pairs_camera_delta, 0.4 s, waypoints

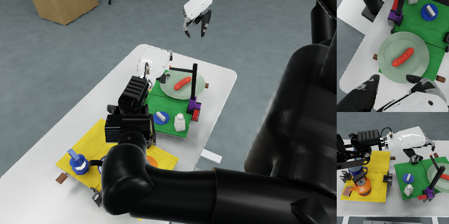R 101 -281 819, 2 82 58, -100 5 -4, 39, tips -17 115 200, -17 170 214, -29 117 165, -49 121 160, -70 124 156. L 3 -146 726, 45 -2 90, 15 -98 -10, 43, tips 19 98 206, 21 171 209, 30 114 157, 51 119 153, 72 124 149. Camera 697, 0 -64 -77

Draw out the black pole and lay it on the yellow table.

R: position x=+0 y=+0 z=+0 rotation rx=+0.0 ry=+0.0 rz=+0.1 grip=+5 index index_x=+0 index_y=+0 index_z=+0 | L: position x=+17 y=+2 z=+25 rotation rx=+0.4 ry=-0.7 rz=+0.8 grip=-2
